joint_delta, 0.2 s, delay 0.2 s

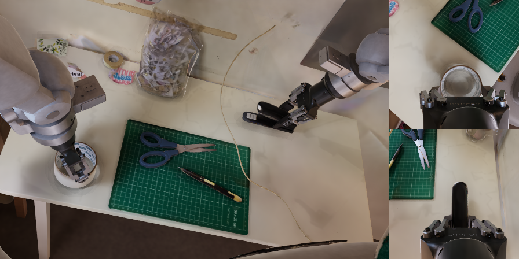R joints -138 -47 50 76 67 0 -39, 505 -338 50, 10 33 -94, 96 -29 0, 31. L joints -47 -63 129 -106 -96 19 6, 409 140 46, 8 -22 -97, -93 -37 1, 79. Camera 7 191 846, 48 -32 -81, -18 -95 27

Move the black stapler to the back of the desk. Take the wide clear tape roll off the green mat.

R466493508468500517502469 L516496500510505493493490
